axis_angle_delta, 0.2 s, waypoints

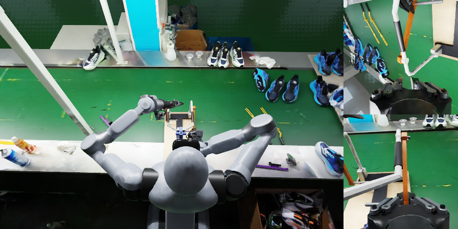R 452 -89 151, 80 2 -60, 0 -100 -2, 10. L 560 -1 288, 45 -69 -57, 15 69 -71, 19. Camera -192 33 1330, 54 2 -84, 3 -100 -1

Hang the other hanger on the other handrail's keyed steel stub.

right position: 0.5 -0.2 -0.8; rotation: -0.31 -0.57 0.76 1.8; gripper: 0.0
left gripper: 1.9
